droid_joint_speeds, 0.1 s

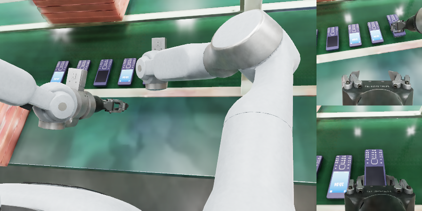R joints -164 -86 85 66 141 2 45, 672 8 36, 62 1 -78, 0 -100 -1, 54. L joints 125 65 -46 -121 -148 -18 -26, 468 160 122, 54 -10 -84, -18 -98 0, 75. Camera -2 -214 863, 51 26 -82, 14 -97 -22

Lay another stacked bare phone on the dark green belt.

[-0.08, -0.02, -0.03, -0.07, -0.02, 0.01, -0.05, 0.59, 0.00, 0.00, 0.00, 0.00, 0.00, 0.00, 0.00, 0.26]
